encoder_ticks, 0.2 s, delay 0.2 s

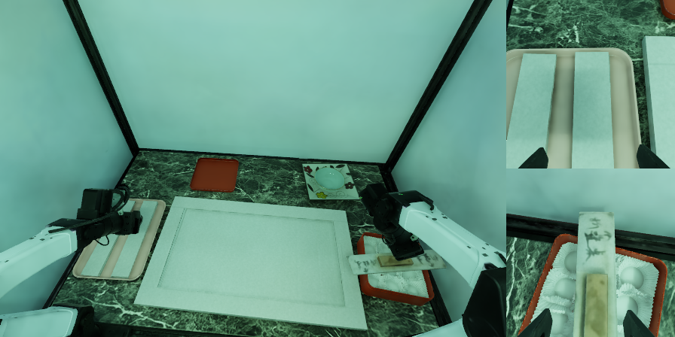R joints 17 87 66 -70 40 96, 269 -440 156, 13 -63 -77, -99 -16 -3, 57. L joints -1 69 34 -15 -2 -2, 318 398 99, 64 2 -77, 4 -100 0, 72. Camera -111 -31 817, 69 5 -72, 8 -100 1
2236,3042,2794,1251,2502,3142,57,2033,2835,2437,1877,2023,2021,72

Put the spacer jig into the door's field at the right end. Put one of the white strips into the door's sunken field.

2235,3044,2806,1225,2510,3153,56,2033,2835,2437,1877,2023,2021,72
